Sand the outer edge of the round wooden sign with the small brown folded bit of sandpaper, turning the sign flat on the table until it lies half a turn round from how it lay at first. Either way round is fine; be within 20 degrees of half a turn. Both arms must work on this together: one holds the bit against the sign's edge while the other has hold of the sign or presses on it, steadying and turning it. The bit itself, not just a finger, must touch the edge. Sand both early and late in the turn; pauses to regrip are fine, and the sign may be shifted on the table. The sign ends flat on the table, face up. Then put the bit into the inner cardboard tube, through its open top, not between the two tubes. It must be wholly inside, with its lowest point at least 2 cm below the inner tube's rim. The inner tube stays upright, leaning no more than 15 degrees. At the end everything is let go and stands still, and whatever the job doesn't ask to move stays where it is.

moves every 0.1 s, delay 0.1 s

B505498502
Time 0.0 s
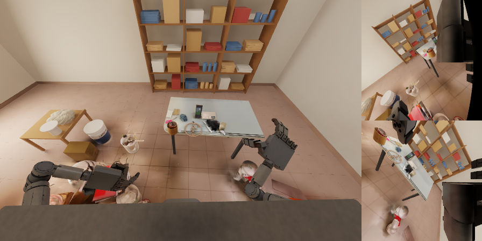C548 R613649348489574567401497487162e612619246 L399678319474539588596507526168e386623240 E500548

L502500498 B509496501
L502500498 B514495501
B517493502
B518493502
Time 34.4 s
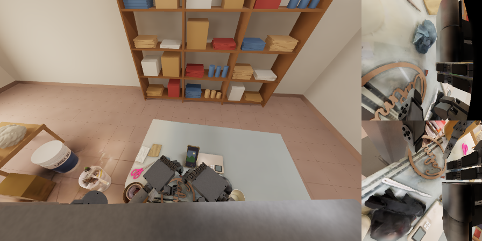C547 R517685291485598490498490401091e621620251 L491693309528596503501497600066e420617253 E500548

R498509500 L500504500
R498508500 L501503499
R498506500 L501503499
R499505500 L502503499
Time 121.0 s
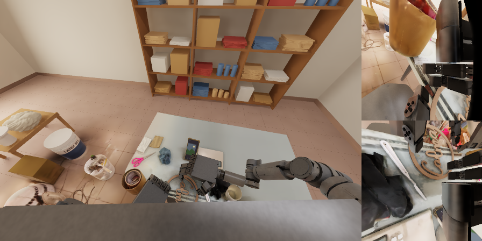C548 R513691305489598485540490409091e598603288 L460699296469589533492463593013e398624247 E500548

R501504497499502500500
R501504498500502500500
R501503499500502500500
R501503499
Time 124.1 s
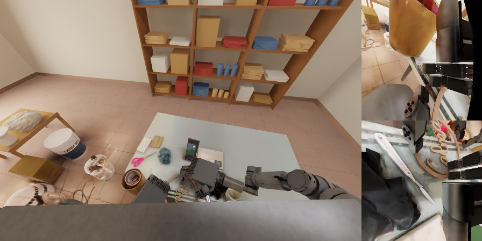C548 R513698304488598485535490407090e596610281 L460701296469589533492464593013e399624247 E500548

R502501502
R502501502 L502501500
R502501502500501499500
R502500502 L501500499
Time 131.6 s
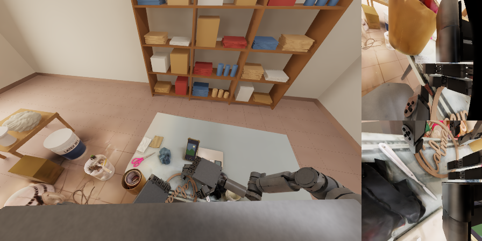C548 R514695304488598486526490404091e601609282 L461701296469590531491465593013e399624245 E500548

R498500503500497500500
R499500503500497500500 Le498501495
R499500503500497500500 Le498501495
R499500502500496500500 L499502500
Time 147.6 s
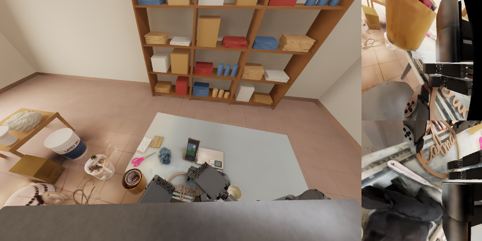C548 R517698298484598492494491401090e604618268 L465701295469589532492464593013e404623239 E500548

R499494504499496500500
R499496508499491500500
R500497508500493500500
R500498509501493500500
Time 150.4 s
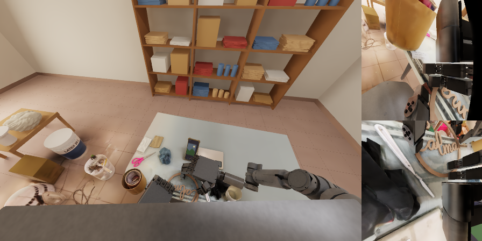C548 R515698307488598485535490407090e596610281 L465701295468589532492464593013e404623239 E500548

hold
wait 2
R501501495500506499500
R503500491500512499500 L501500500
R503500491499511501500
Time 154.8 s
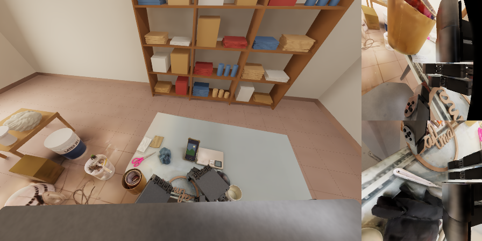C548 R517698297482598494481490402090e601621261 L463697295470589533492463593012e397624239 E500548

L500499503
L499500502
L499500502
L500501503
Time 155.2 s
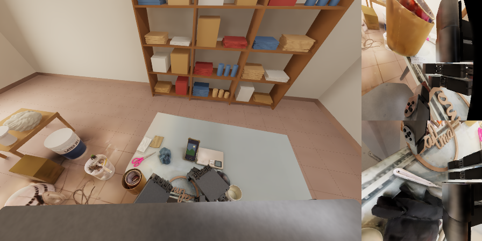C548 R517698297482598494481490402090e601621261 L463697296470589533492463593012e395625240 E500548

L500501503
L499500503
L499500502
L500500502
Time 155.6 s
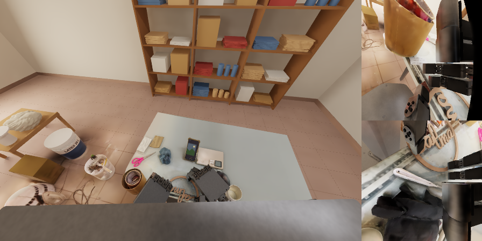C548 R517698297482598494481490402090e601621261 L463697297470589533492463593012e395625241 E500548

L500501503
L500501503
L500501502
hold
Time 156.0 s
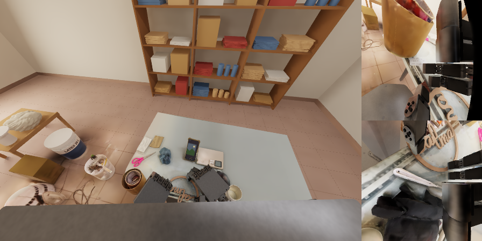C548 R517698297482598494481490402090e601621261 L462697298469589533492463593012e395624241 E500548

hold
hold
hold
R500497499 L498500503
R500493499 L497501505499500500500
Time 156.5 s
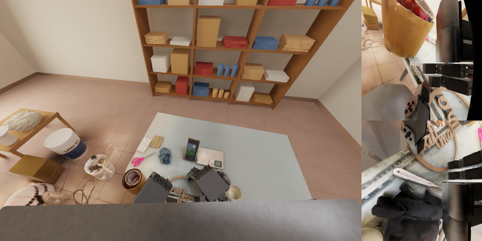C548 R516697296483598493481490402091e601621262 L463697299470589533492463593012e395624241 E500548

R498495503500493500500 L499502503
R496499506500486500500 L499502501
R497500509501484499500 L500501500500500500511
R497499509501483499500 L500501500500500500511
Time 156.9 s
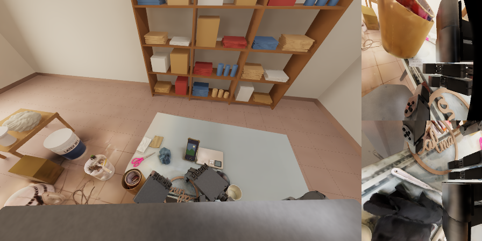C548 R515697297484598490498489401091e603617269 L462698300469590532492464593020e394624242 E500548

R497499508501483500500 L499500500500500500513
R497499509501484500500 L500498500500500500509
R496499510501483499500 L501496500500500500506
R496499509501483500500 L499495500
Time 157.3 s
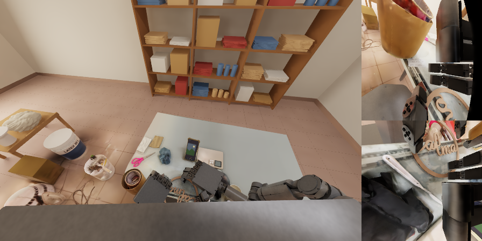C548 R513696299487598486521489403091e603612277 L462697300470590532492464593034e394624242 E500548

R498503506501491500500 L498496498500500499500
R499507502 L496498495501500497500
R500506500 L496499495501500497500
R500504500 L496500495500500497500
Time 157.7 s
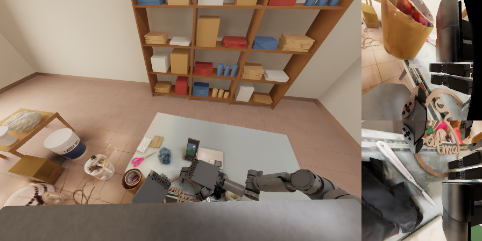C548 R512697301488598486532490406091e599610280 L461696298472590532491464593037e391625242 E500548

R500502500 L497500497
R501501501
R502501503
R502501504
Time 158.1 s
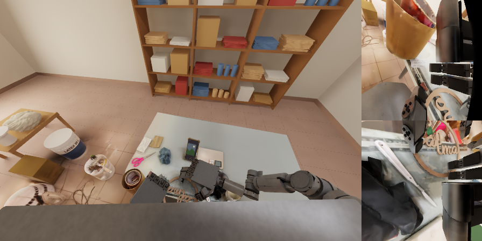C548 R512698301488598485532490406091e598611280 L460695298474591532490464593037e391625241 E500548

R502501504
R502501504
R502501503
R502501502
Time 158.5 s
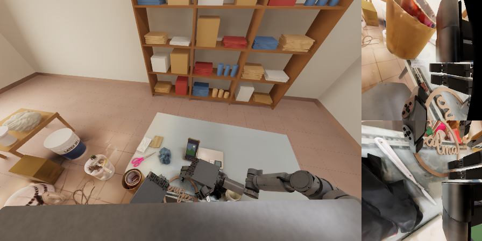C548 R513698303488598485532489406091e598610280 L460695298474591532490464593037e391625241 E500548

R501500502
R501500503
R502501502
R502501502
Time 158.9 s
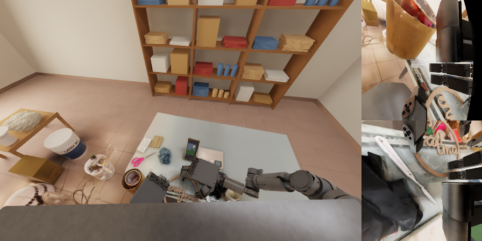C548 R513698303488598485532489406091e598610280 L460695298474591532490464593037e391625241 E500548

R501501502
R501501502
R502501502
R502501502
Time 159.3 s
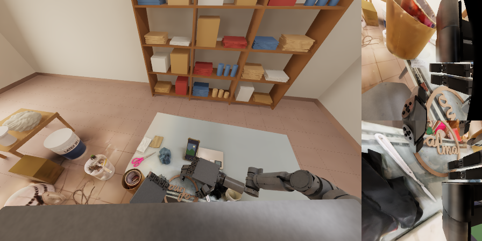C548 R514698304488598485532489406091e598610280 L460695298474591532490464593037e391625241 E500548

R501501502
R501501503
R502501503
R501501501
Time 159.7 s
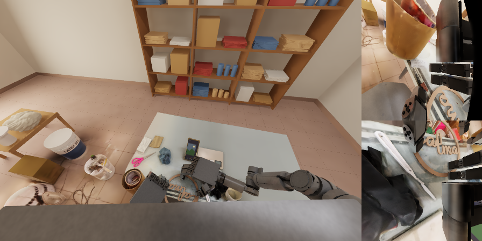C548 R514698306487598485532489406091e598610280 L460695298474591532490464593037e391625241 E500548

hold
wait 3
L499502500
L498504500
L498504500
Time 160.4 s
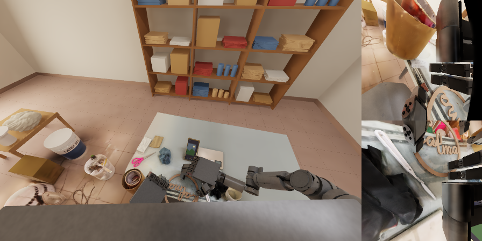C548 R514698306488598485532490406091e598610280 L460696298474591532490464593037e391625241 E500548

L498503500501500501500
L498503500
L499503500
L499502500
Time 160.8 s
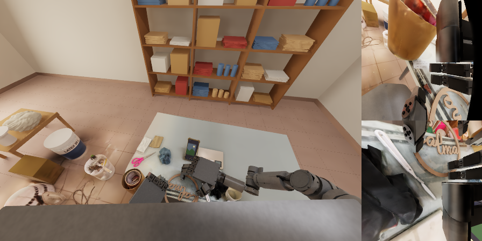C548 R514698306488598485532490406091e598610280 L458698298473590533490463593037e392625241 E500548

L499502500
L499502500
hold
L500502500
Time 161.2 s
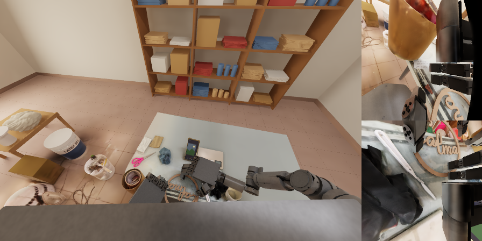C548 R514698306488598485532490406091e598610280 L458698298473590533490463593037e393625241 E500548

L500503500
L500503500
L500502500
L500502500
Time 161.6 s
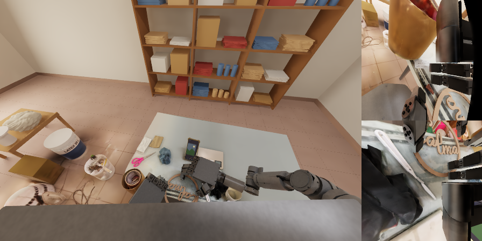C548 R514698306488598485532490406091e598610280 L458699298473590533490463593037e394625240 E500548

L500502500
L500503500
L500502500
hold
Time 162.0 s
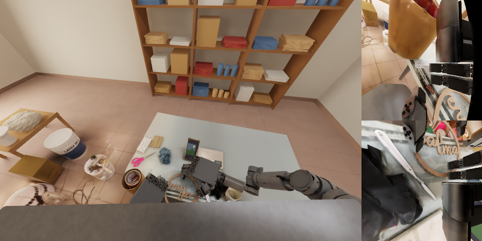C548 R514698306488598485532490406091e598610280 L458700298473590533490463592037e395625240 E500548

hold
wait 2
L501501500
L502501500
L503500500
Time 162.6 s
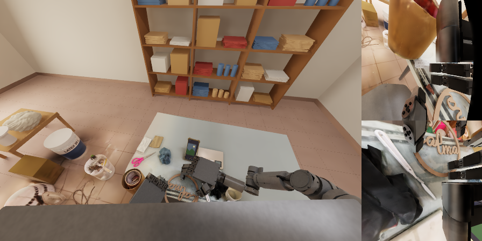C548 R514698306488598485532490406091e598610280 L458700298473590533490463592037e395624240 E500548

L502500499
L502501499
L502501499
L501501500500500500493
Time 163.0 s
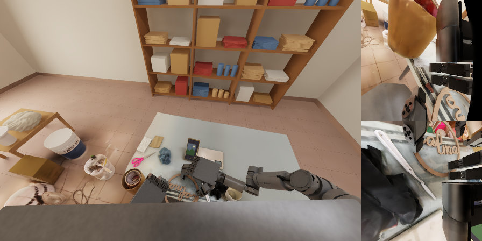C548 R514698306488598485532490406091e598610280 L459700298473590533490463592037e397624240 E500548

L500502500500500500493
L500502500500500500490
L500502500500500500492
L500502500500500500491
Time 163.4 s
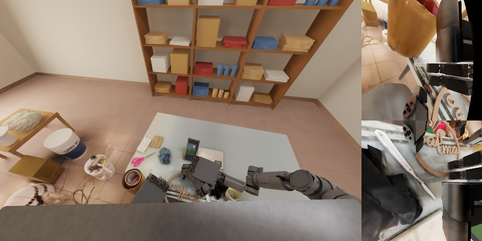C548 R514698306488598485532490406091e598610280 L459700298473590534490463592025e398624240 E500548

L501502500500500500493
L501502500500500500490
L500502500500500500492
hold
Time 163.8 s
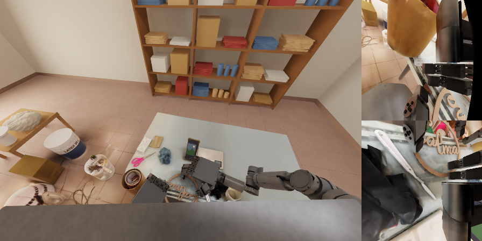C548 R514698306488598485532490406091e598610280 L459701298473590533490463592012e399624240 E500548

hold
hold
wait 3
L500500498
L500500497
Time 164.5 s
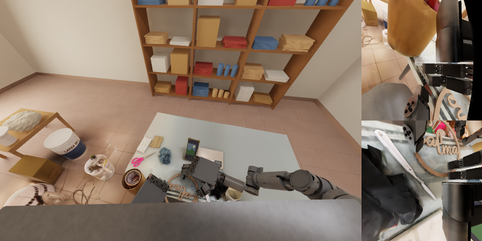C548 R514698306488598485532490406091e598610280 L460701297473590533490463592013e399624240 E500548

L500500498
L501500499500500501500
L502500499499500503500
L502500499499500503500
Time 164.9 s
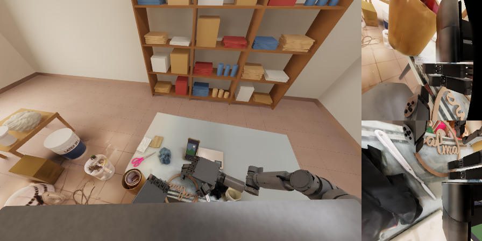C548 R514698306488598485532490406091e598610280 L460700296472590533491463592013e399624239 E500548

L502500499500499502500
hold
L502500499
L502500500
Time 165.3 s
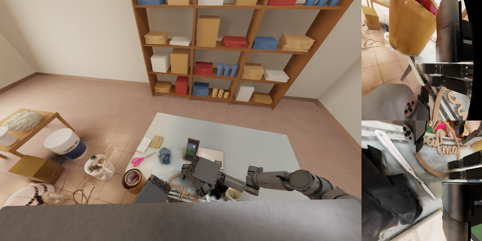C548 R514698306488598485532490406091e598610280 L461701296469589533492463593013e399624239 E500548

L502501500
L503501499
L503501499
L502501500
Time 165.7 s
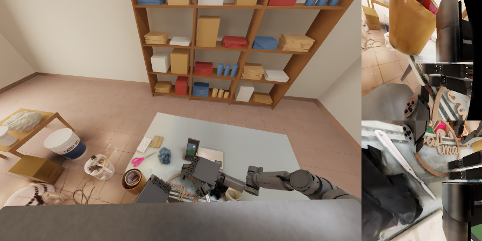C548 R514698306488598485532490406091e598610280 L461701296468589533491463592013e400624239 E500548

L502501500e499501501
L503500499
L502500500
hold
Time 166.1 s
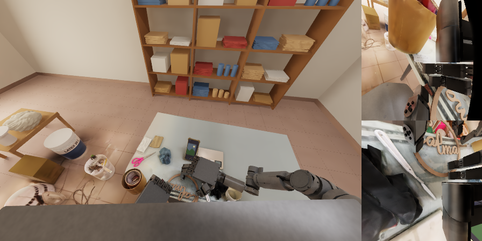C548 R514698306488598485532490406091e598610280 L462701296469589533491463592013e401624239 E500548

hold
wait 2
L502500499
L504500499
R502501497500505500500 L503500499
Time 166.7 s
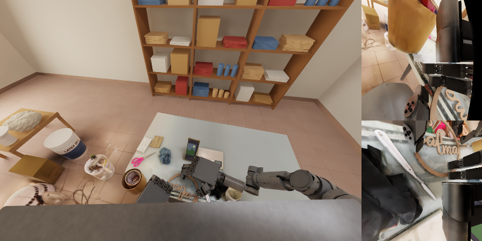C548 R514698306488598485532490406091e599610280 L463701296469589533491463593013e402624239 E500548

R503501494500509500500
R503500492499510500500
R502500492499508500500
R502501493499507500500
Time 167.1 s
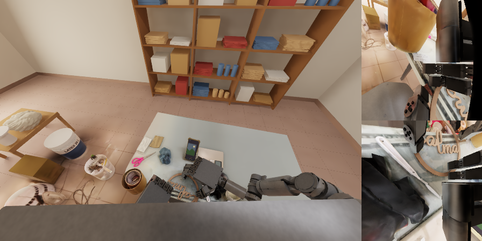C548 R516698304487598488519490402090e602612277 L463701295469589533491463593013e403624238 E500548

R502501494500507500500
R501501494499507500500
R501501494499506500500 L501500500
R501501495500505500500
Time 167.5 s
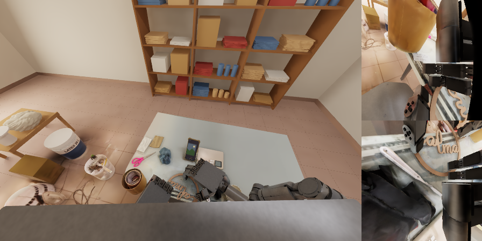C548 R516698302486598489510490401090e604614274 L463701295469589533491463593013e403624238 E500548

R501501495500505500500
R501501496500504500500
R500501496499503500500
R500501497499503500500
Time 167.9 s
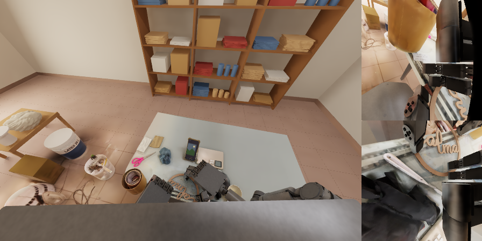C548 R516698300485598490503490401090e604616271 L463701295469589533491463593013e403624238 E500548

R500501497500503501500
R500501497500503500500
R500501497500503500500
R500500497500503500500
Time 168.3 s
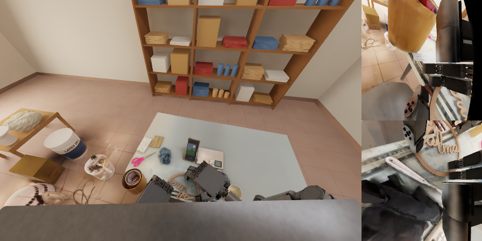C548 R517698299484598491498490400090e604617269 L464701295469589533491463593013e403624238 E500548

R501501497500503500500
R500501497500503500500
R500501497500503500500
R500501496500503500500
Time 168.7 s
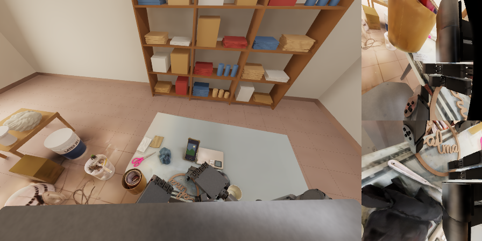C548 R517698298484598492494490401090e604618267 L464701295469589533491463593013e403624238 E500548

R500501497500503500500
R500500497499503500500
R501501498
hold
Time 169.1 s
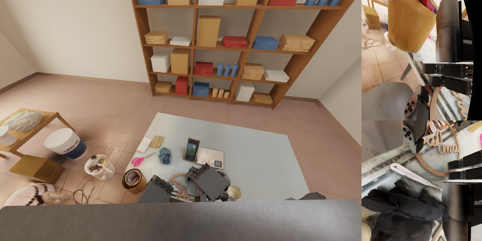C548 R517698297484598492490490401090e603619265 L464701295469589533491463593013e403624238 E500548

hold
hold
R500497499
R500493500
R499494503500494500500
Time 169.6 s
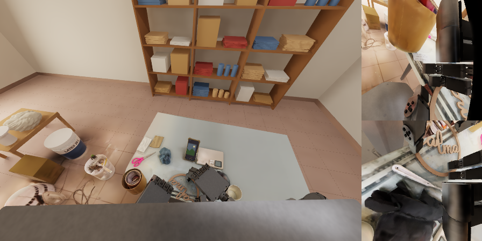C548 R517697296484598491490490401091e604619266 L464701295469589533491463593013e403624238 E500548

R498497506500488501500
R499498508501487500500
R499497509501487500500
R499498509501488500500
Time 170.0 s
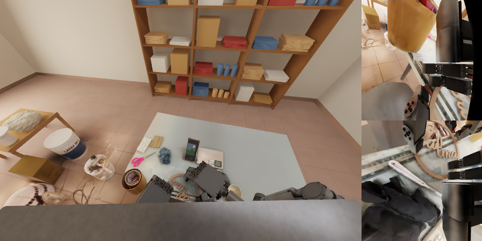C548 R516696298485598488507489401091e606615273 L464701295469589532491463593013e403624238 E500548

R499499509501491500500
R499500507500492500500
R499500506501493500500
R499500505501495500500
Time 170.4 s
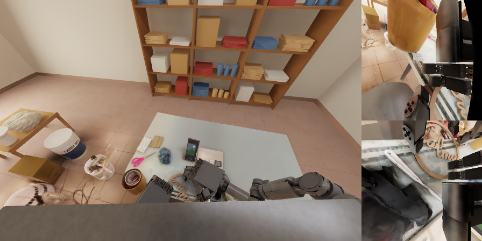C548 R516696301487598486521490403091e604611279 L464701295469589532491463593013e403624238 E500548

R499501504500496500500
R499501504500495500500
R499502504501495499500
R499501504501496500500
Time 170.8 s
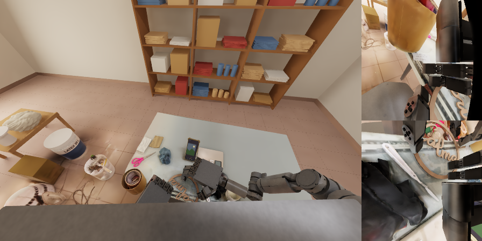C548 R515696303488598486528490405091e602609281 L464701295469589532491463593013e403624238 E500548

R499501503500496500500
R499502503500497500500
R498501503500497500500
R499501502500497500500
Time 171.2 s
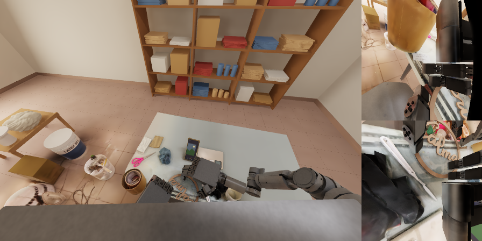C548 R515697304489598485532490406091e600609282 L464701295469589532491463593013e403624238 E500548

R499500502500497500500
R500502502
R500503501
R500503500
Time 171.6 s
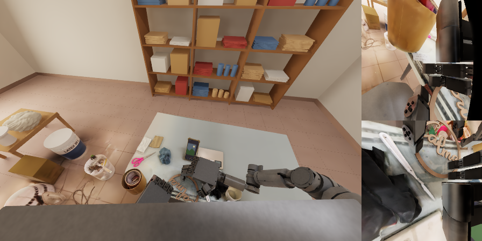C548 R515697305489598485536490407091e598609282 L464701295469589532491463593013e403624238 E500548

R500502500
R500502500
R500503499
R499503499
